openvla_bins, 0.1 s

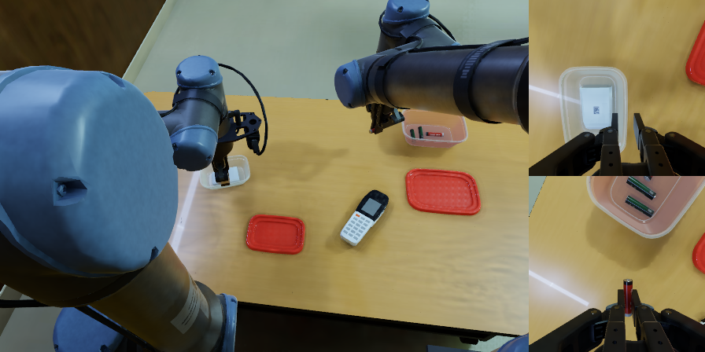R 277 -120 914, 7 59 80, 41 72 -56, 10. L -95 4 878, 6 58 81, 18 79 -58, 20. Camera 760, -7 -59 -81

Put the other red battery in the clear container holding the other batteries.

150 123 129 130 140 145 0 128 128 128 128 128 128 56
